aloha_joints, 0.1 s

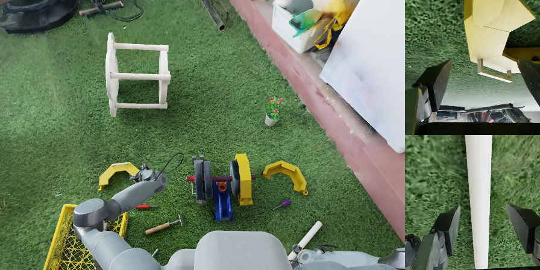R joints -32 17 -83 110 -50 -34 -30, 120 -392 68, 20 -16 -97, 70 72 3, 51. L joints 20 -45 60 -71 63 27 58, 498 451 88, 41 55 -73, -79 61 2, 67. Camera 63 58 1472, 43 2 -90, 3 -100 -1
[0.354, -0.794, 1.046, -1.243, 1.098, 0.466, 1.019, 0.66, -0.558, 0.289, -1.455, 1.915, -0.868, -0.591, -0.521, 0.50]

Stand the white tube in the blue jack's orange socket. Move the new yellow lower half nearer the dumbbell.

[0.387, -0.844, 0.998, -1.105, 1.101, 0.427, 0.959, 0.67, -0.660, 0.354, -1.326, 1.820, -0.876, -0.562, -0.564, 0.50]
